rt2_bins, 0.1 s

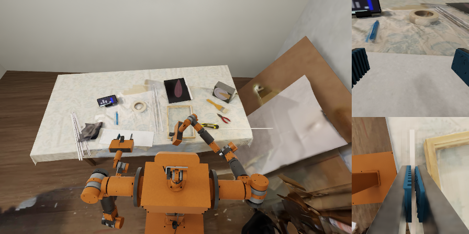R 455 32 40, 2 34 -94, 100 -9 -1, 3. L 456 397 75, 92 2 -39, 3 -100 2, 88. Camera -180 4 1348, 54 1 -84, 3 -100 1

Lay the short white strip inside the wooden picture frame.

0 133 126 131 126 128 123 255 128 128 128 128 128 128 0
